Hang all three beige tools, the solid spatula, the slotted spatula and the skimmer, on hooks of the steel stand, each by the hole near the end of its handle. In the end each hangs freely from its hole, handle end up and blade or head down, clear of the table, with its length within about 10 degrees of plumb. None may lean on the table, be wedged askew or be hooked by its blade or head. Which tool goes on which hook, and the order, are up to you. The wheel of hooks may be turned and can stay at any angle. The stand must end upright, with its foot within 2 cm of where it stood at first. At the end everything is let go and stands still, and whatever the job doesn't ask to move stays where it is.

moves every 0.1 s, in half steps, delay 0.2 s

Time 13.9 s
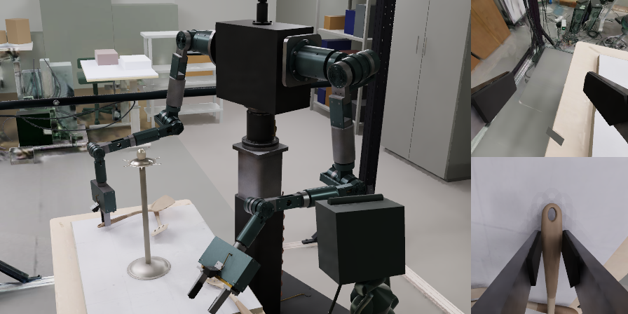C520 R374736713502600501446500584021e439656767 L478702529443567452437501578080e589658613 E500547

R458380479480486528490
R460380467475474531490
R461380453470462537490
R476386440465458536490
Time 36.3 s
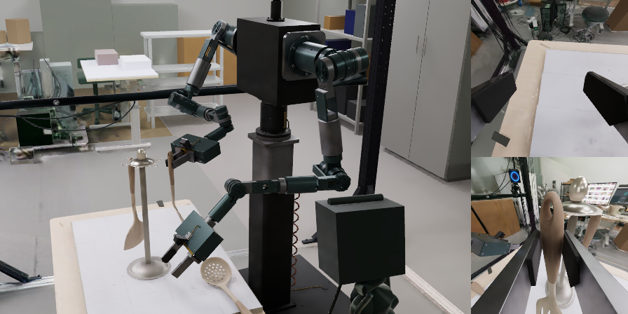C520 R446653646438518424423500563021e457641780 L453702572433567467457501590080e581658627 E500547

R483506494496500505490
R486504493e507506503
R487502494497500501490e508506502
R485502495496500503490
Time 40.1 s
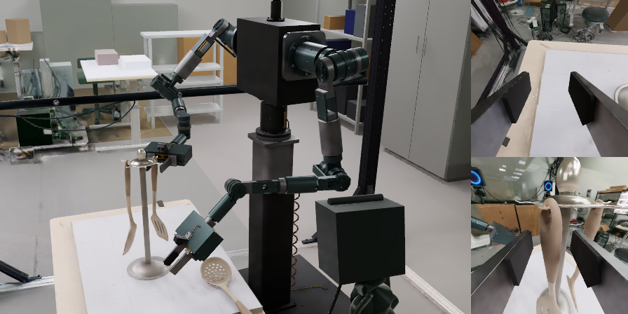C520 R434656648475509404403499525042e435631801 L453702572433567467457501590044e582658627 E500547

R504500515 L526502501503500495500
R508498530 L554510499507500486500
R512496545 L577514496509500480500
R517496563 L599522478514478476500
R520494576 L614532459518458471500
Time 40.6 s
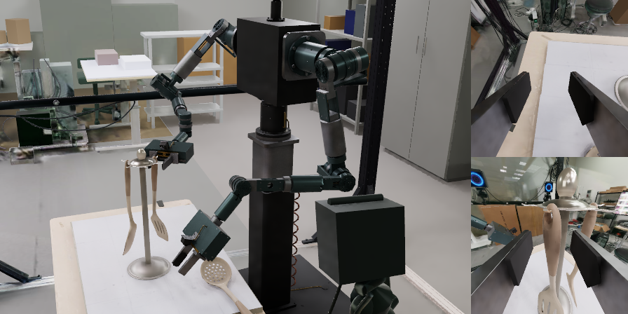C520 R436655654475509404403499525042e434631806 L464703572440574471457501590044e585658626 E500547

R518496575500504500500e507508570 L608534463522446473500
R518496570e514510564 L606534468524438474500
R517498548 L594530483527436480500
R506500529 L583528493527436484500
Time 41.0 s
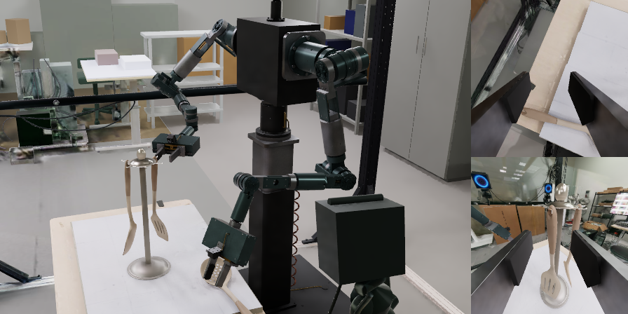C520 R441654669474509404404500526042e434632818 L490711563471590466425501566044e583658630 E500547

R503500512 L568526506527436489500
L558524514528434491500
L542524520529434496500e463496498
L529522523527434499500e469496490
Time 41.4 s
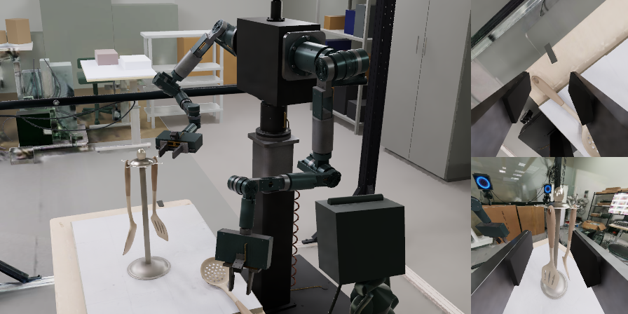C520 R441653673473508404404499527042e434632823 L507717563495598479402500521044e573658635 E500547

L517520521524438500500
L502520523522440504500
L495520515515452505500e483496494
L493518506509462504500e502500487
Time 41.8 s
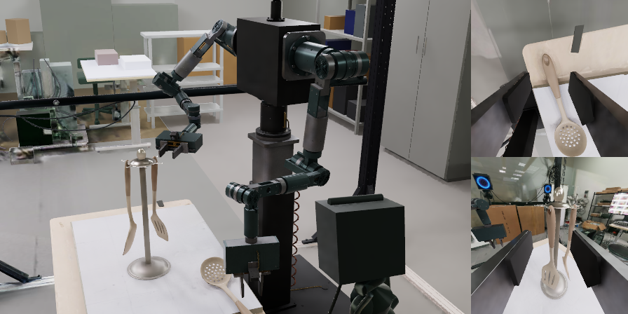C520 R441653673473509404404499527042e434632823 L511722568500600498404499472044e566657636 E500547

L498516499504480502500
L501514498501492498500
L500506500
Re494494495 Le513502491
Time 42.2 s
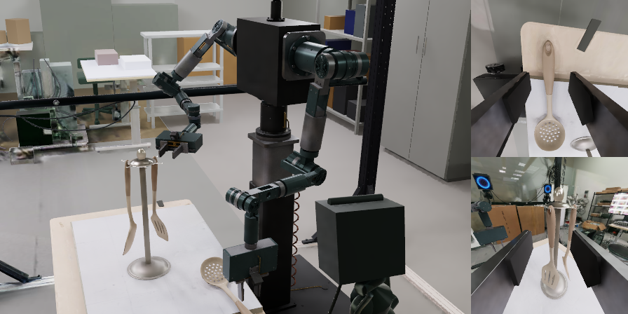C520 R441654673473509404404499527042e434632823 L510726570499600503411500455044e564657635 E500547

Re494494495 Le514502489
hold
hold
hold
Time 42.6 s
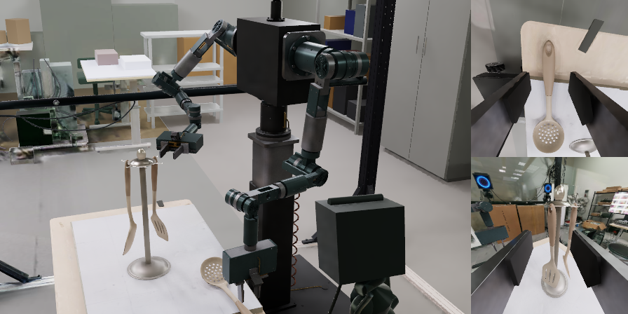C520 R442654673473509404404500527042e434631823 L510726570499600503411501454044e565657634 E500547

hold
L501514498501500503500
L503528499
L505552498505500503500
L506574496509498504500e520500467
L510566498506498501500e521502470
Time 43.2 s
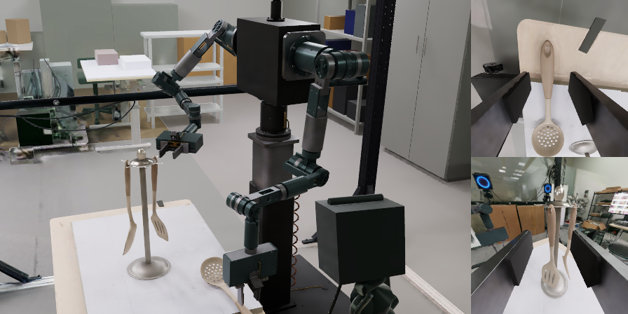C520 R442654673473509404404499527042e434631822 L510732570497600505411499454044e566657633 E500547

L508552497
L500532500
L500514500
L500504500
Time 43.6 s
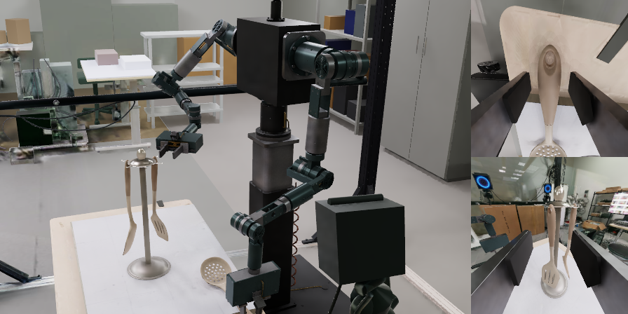C520 R442654673473509404404499527042e434631822 L512744569497600507411500454044e568657629 E500547

hold
hold
hold
L500500500500500500460
L500500500500500500460
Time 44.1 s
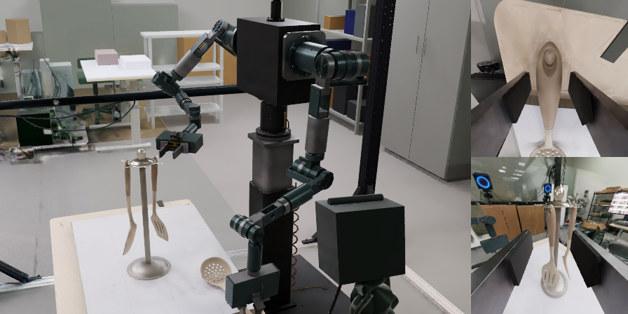C520 R442654673473509404404499527042e434631822 L511744569496600507411500454044e568657629 E500547

L500500500500500500474
L500500500500500500474
L500500500500500500474
L500488500
L500474500
L495446497500508500490
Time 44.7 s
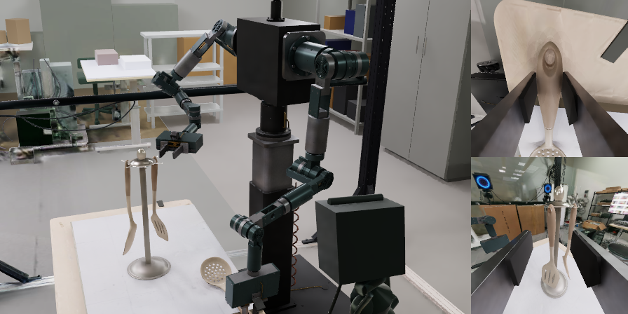C520 R442654673473509404404499527042e434631822 L511744569496600507411500453027e568657629 E500547

L493422497500518500490
L488414492499540502490
L485412489499560502490e517496446
L484422483498566499490e515492436
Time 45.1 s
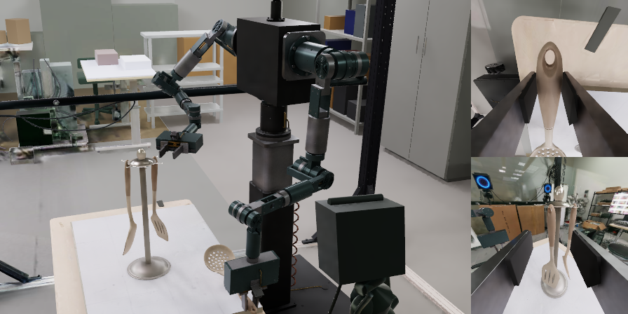C520 R442654673473509404404499527042e434631822 L510729569497600508405500469027e569657625 E500547

L483436481496568500490
L474444461488566503490
L468452441480564504490
L453456436477564507490
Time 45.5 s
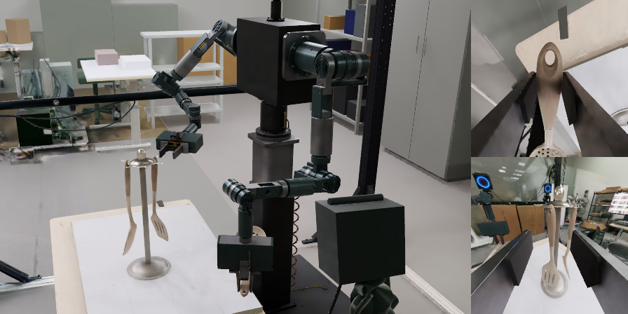C520 R442654673473509404404499527043e434631822 L506714564501600505402500520027e571655613 E500547

L441458437475564510490
L426460447478562514490
L414458453478562518490
L404456465478560523490
